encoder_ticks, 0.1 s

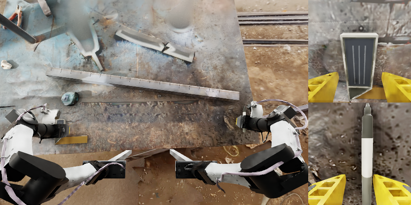R joints -51 106 67 -45 -8 -42, 236 -481 18, 17 2 -98, -14 -99 -4, 38. L joints 51 99 59 -49 0 48, 184 459 23, 1 2 -100, 6 -100 -2, 64. Camera 158 1 804, 22 -2 -98, 1 -100 2
1469,3260,2808,1535,1959,1567,38,2625,3174,2724,1487,2050,2589,64

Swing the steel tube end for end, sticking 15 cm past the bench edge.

1466,3203,2881,1446,1952,1562,38,2629,3188,2712,1487,2053,2588,65
